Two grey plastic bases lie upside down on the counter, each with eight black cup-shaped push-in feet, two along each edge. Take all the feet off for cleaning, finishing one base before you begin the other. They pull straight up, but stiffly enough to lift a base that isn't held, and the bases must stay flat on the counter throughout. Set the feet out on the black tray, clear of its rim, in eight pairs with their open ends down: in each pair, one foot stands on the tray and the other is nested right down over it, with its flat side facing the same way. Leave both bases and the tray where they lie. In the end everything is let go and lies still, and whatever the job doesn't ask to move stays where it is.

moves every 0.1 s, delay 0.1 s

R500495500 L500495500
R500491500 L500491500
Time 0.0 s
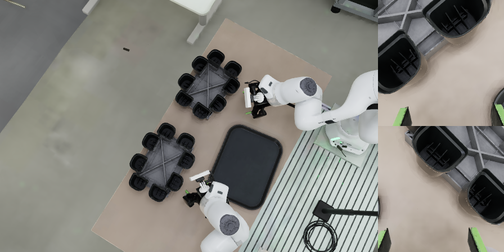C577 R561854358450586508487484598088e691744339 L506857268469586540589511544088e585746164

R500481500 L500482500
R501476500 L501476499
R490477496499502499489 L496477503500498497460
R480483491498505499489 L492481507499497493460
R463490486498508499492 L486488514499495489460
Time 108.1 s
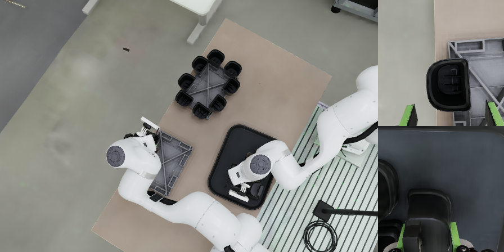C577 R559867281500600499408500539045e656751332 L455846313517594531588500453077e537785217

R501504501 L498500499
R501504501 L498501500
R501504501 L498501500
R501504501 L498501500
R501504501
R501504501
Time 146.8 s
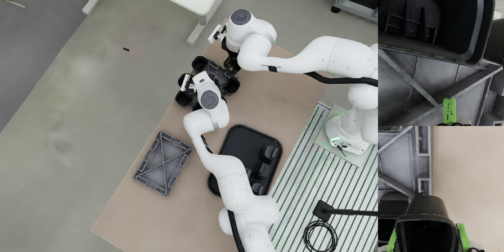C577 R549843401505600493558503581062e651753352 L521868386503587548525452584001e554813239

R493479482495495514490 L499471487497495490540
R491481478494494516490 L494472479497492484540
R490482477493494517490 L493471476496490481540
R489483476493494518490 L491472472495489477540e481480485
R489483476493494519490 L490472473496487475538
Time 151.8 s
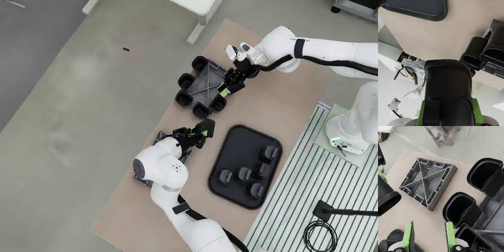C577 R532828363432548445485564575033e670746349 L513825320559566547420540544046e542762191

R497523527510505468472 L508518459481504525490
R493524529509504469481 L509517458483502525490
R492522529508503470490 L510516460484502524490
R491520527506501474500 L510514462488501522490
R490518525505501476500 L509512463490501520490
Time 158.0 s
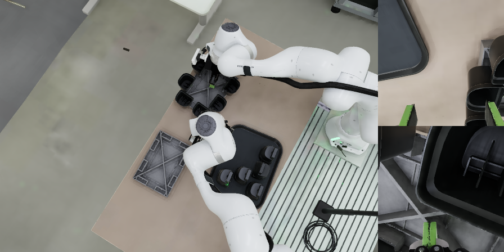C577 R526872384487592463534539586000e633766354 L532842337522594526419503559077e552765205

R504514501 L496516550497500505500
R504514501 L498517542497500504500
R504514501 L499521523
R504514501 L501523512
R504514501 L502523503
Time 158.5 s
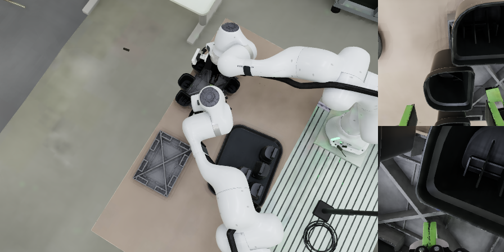C577 R526872384487592463534539586000e633766354 L531853358517596523419501559077e549786226

R504514501 L503521504
R504514501 L503517504
R504514501 L502513503e505503505
R504514501 L501506501e505499503
R504514501 L502502500
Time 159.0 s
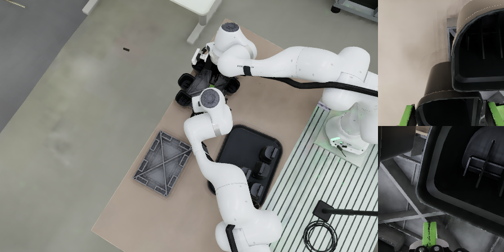C577 R526872384487592463534539586000e633766354 L532862360517596523419500559077e549789228

R504514501 L501500500500500500460
R504514501 L499500499500500500460
R504514501 L500499499500500500460
R504514501 L501500499500501500460
R504514501 L500500499500501500460
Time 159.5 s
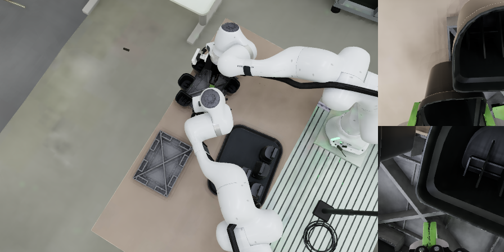C577 R526872384487592463534539586000e633766354 L533862360517596523419500559062e550789228

R504514501 L500500499500500500460
R504514501
R504514501
R504514501
R504514501
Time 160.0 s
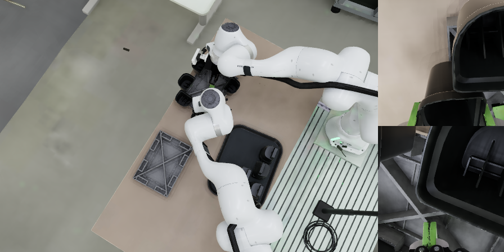C577 R526872384487592463534539586000e633766354 L533862360517596523419500559062e550788228

R504514501 L500498500
R504514501 L500496501
R504514501 L500494501
R504514501 L500491501
R504514501 L500489501
R504514501 L500487501
R504514501 L500486501
R504514501 L500486501
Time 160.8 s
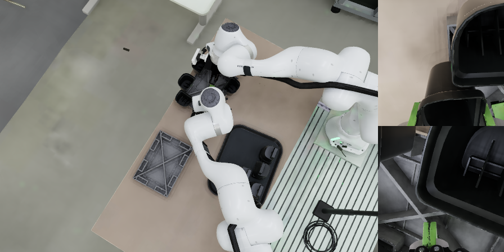C577 R526872384487592463534539586000e633766354 L532861360517596522419501559062e550788228

R504514501 L501480501
R504514501 L501476501
R502506500 L501474501
R500498499 L500470502
R500486500 L499466498502498498490
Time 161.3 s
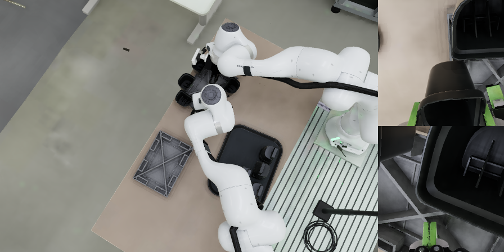C577 R526872384487592464534539586000e634766355 L532850360517596523419500559062e551786227

R500475500 L499467495503496496490
R500468498497497504540 L497471491506494493490
R499471496493494508540 L496473490508493491490
R496476495489491514540 L496476487510491489490
R495476494486490517540 L496478486511491488490
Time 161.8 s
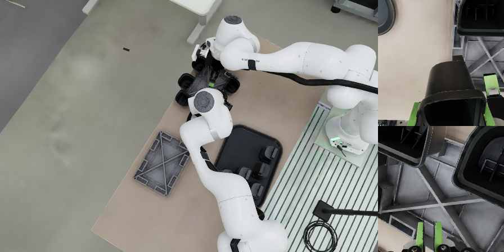C577 R525860383482589457525546585016e637763356 L531834356525591533414505551062e550777218

R495475491484489521540 L496481486513489487490
R496476489483488523540 L495483486515489487490
R496477488482488525533 L494485486516488486490
R497477487482488526524 L494487486517488485490e510477469
R498478487482488527516 L493489488518488486490e510481473
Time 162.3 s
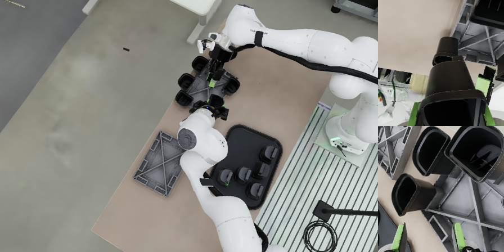C577 R522847378463560429484571568059e640764364 L527824349535572559408517534062e549763201

R499479486482489527507 L493491489519487486490
R501479484482490527500 L493493491519487486490
R502480484482491528500 L491495491520488487490
R504481482483492527500 L492496494519488488490
R504482482484493525500 L492497495518488489490
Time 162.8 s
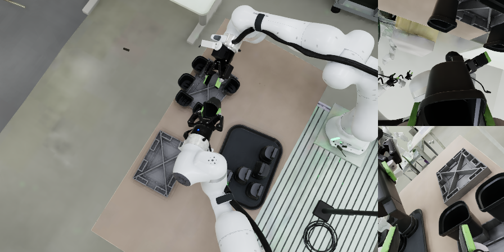C577 R522835370460512409437568537070e638770374 L523821344533539586408533521062e550758190

R504483479486494522500 L492498498516490491490
R503483478487495520500 L491498498515491492490
R501486477490496516500 L494499499512493493490
R500488476492497512500 L496500500510495495490
R496489473496499506500 L499499501505498498490
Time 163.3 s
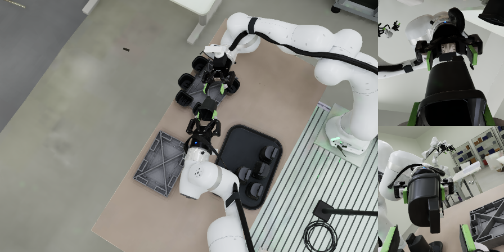C577 R524827358471476407412545516070e634777379 L519821342521510597411543515062e544759186

R493491471 L499497501
R493494473 L500497501
R494494476 L501497501
R497497485501500499460
R498499490500500500460
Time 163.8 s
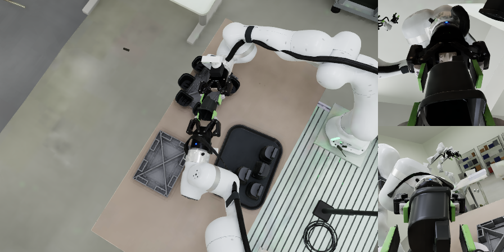C577 R521823347472474408411544515069e633776376 L518821342521508598411543515062e543760185

R500499496500500500460
R501500497500500500460
R501501499501500499460
R501501499501500499460
R500502499501500499460
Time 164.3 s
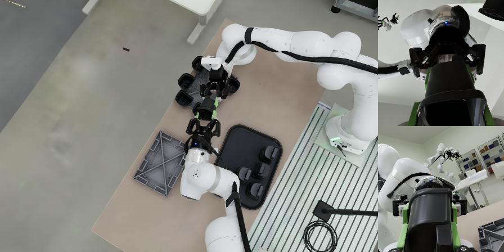C577 R520822346472474408411544515045e633775375 L518820342521508598411543515062e543760185

R500502498501500499460
R500502498
R500501498
hold
R500501499
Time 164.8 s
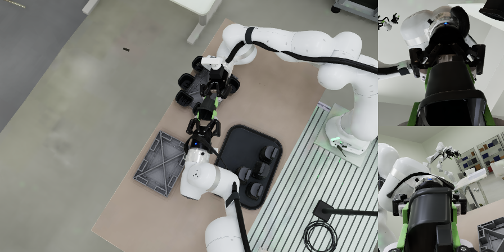C577 R520822346471475408412544515045e634775375 L518820342521508597411543515062e542760185

hold
L500499500500500500515
L500499500500500500515
R500501500 L500499498500500500515
R501500501 L497500495500499500507
R504501509 L494499487
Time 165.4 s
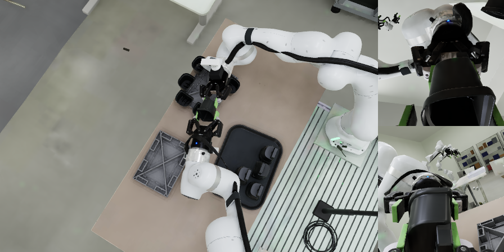C577 R520823345471476407412545516045e634774375 L519819342521508597411543516077e543760185

R506503514 L493496481
R513506510506499500490 L491498484499503505500
R519507501513499500490 L490501490499507511500
R527505489523499498490 L487506499499511517500
R532506482527500497490 L485509503500513521500
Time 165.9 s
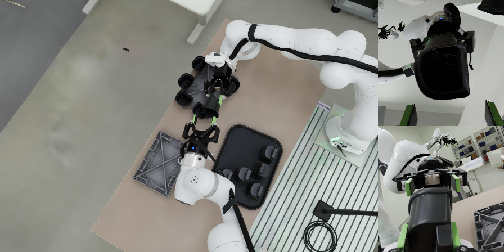C577 R526826348472488405412542520045e638770373 L515818337526511596408532522076e546758183

R536508476531499497490 L486512510499515525500
R537511472532498497490 L486513514498515527500
R537511467534497496490 L486515517496516528500
R537510464534498495490 L487517518496516529500
R535513462535498495490 L487519520495516529500
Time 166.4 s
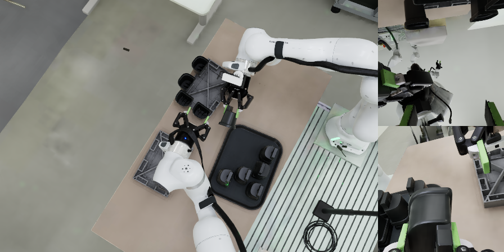C577 R544830335477543413413530538045e660750353 L510823342542531585413487547076e538765190

R533515462534497495490 L487520520495516529500
R529517462534496494490 L488520520494516528500
R526517464534496493490 L488520519493515528500
R522519467534496493490 L488520518492515529500
R520520468534495493490 L490519518492515529500
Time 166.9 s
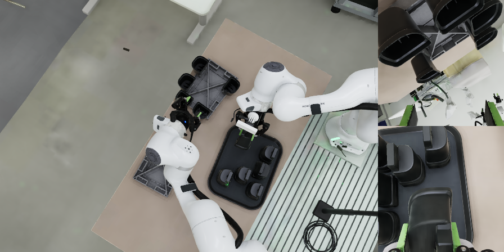C577 R560838316488588454411511545045e681744337 L505832352540561568449453572076e536774204

R515523473531496492490 L490518516491515529500
R511523475529496493490 L489519513491515529500
R506526482523497494490 L490516510491514529500
R504528485519498495490 L492516509491514529500
R501532494510499497490 L493515506490514530500
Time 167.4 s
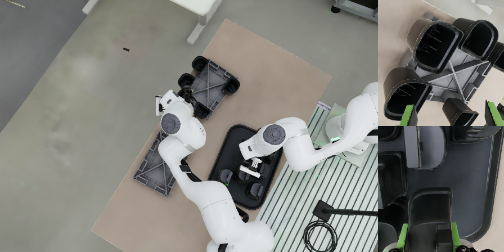C577 R568850302501600502408500540045e677745332 L502840359517586549500450587076e542782218

R498534498503500499490 L494514505490514530500
R497530503 L494511502491514529500
R499524502 L494511500491514529500
R499515498 L494509497491512528500
R499512499 L497507497492511526500
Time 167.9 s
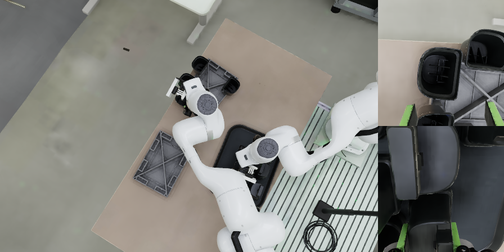C577 R568864302503600508408500540045e668746334 L500846361480592534545478587076e551783225

R499509499 L497505496494509521500
R499507500 L496505495495507516500
R499503500 L495504496497503508500
R500502500 L497502498
R500502500 L497500498
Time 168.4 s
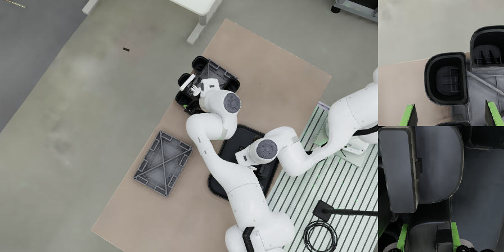C577 R568867302503600508408500540045e666747335 L500847360459586530559500581076e556780225

R500502500 L497501498
R500502500 L498502498
R500502500 L498502498
R500502500 L499502499
R500502500
R500502500
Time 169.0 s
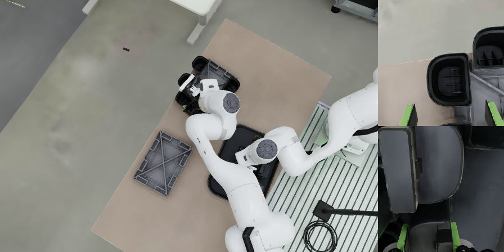C577 R568867301503600508408500540045e666747335 L499847360459586530559500581076e556780225

R500502500500500500514 L497506502
R500502500500500500512 L494512504
R500499500500500500512 L490520508
R499494499500500500506 L488523510
R499481500 L488522510
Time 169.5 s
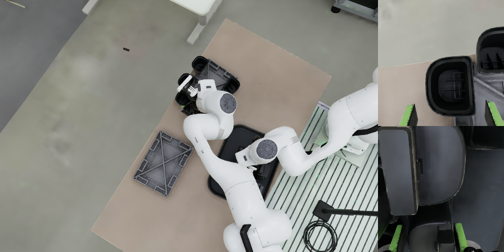C577 R568867301503600508408499540057e667747334 L496853361459586530559500581076e555784227

R501472500 L489519509
R502463500 L491514507
R502461500 L493510505
R504466512496504501460 L496505503
R506472524492509502460 L498502502
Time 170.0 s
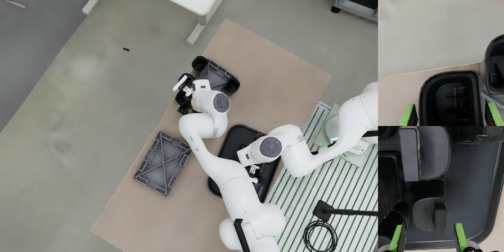C577 R568853302502600507409499541056e674745333 L492862365459586530559500581076e553792231

R507481541488514504460
R506486545485517505460
R502492553483519505464
R498495557482521505473
R489498560482523503482
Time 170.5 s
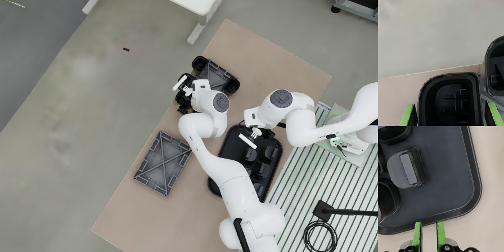C577 R569844325494599484426506567014e687744333 L492862365459586530559500581076e553792232

R484500560482524502491
R473503558482524499500
R465504557483524498500
R457506552485523495500
R454506548487522493500
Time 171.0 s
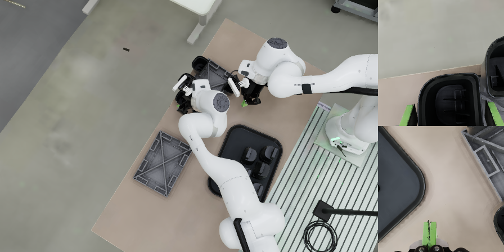C577 R557847357481590461463530588000e675745343 L492862365459586530559500581076e553792232

R449510539489520491500
R446513536491519490500
R448518526494515489500
R451519521496513488500
R459522512497509489500
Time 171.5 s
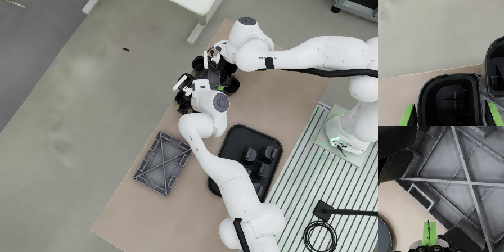C577 R532856376481587455503547588000e649756359 L492862365459586530559500581076e553793232

R466524508498507491500
R483524504499503495500
R494522501
R501515499
R500511499
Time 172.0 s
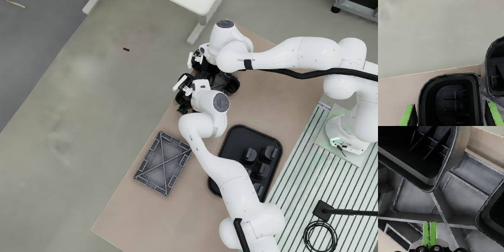C577 R522869379487588454515547587000e634769365 L492862365459586530559500581076e553793232

R498506499
R499504499
R499505499
R500508499
R501511500 L500500500500501500460
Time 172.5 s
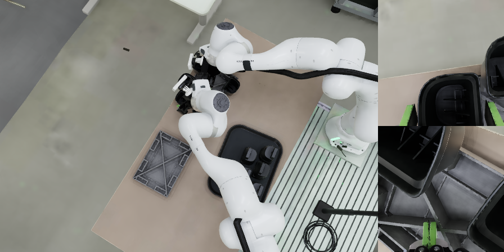C577 R522872379486588454515548587000e634769365 L492862365459586530559500581076e553793232

R502514500 L500501500500501500460
R502514500 L500501500500501500460
R502514500 L500501500500500500460
R502514500 L500501500500500500460
R502514500 L500501500500500500460
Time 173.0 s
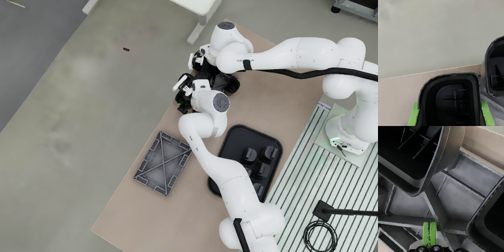C577 R522872379486587454515548586000e634769365 L492862365459586530559500581062e553793232

R502514500
R502514500
R502514500
R502514500
R501513500 L500499501
R501511500 L500497501
R501511500 L499494501
R501511500 L499492501
R501511500 L500490501
R501511500 L500488501
R501511500 L500484500
R501511500 L500482500
